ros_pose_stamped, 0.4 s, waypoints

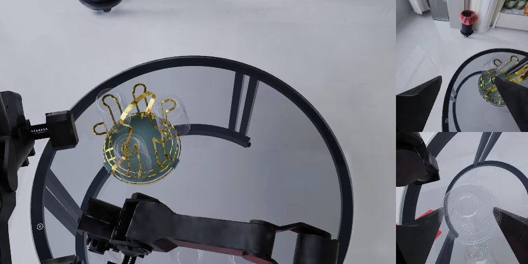R 81 119 84, 6 30 -95, 98 -22 0, 74. L 247 287 296, 73 16 -66, 22 -98 0, 82. Camera -107 -36 952, 47 2 -88, 4 -100 0
right_pose: {position: {x: 0.0809, y: 0.1189, z: 0.0836}, orientation: {x: -0.772, y: -0.616, z: -0.119, w: 0.097}}
right_gripper: {position: 0.0744}
left_pose: {position: {x: 0.2472, y: 0.2867, z: 0.2958}, orientation: {x: -0.907, y: -0.101, z: -0.407, w: 0.045}}
left_gripper: {position: 0.0819}

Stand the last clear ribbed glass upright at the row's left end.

right_pose: {position: {x: 0.0811, y: 0.1192, z: 0.0954}, orientation: {x: -0.771, y: -0.618, z: -0.118, w: 0.098}}
right_gripper: {position: 0.0860}
left_pose: {position: {x: 0.2474, y: 0.2869, z: 0.2952}, orientation: {x: -0.907, y: -0.104, z: -0.407, w: 0.046}}
left_gripper: {position: 0.0818}
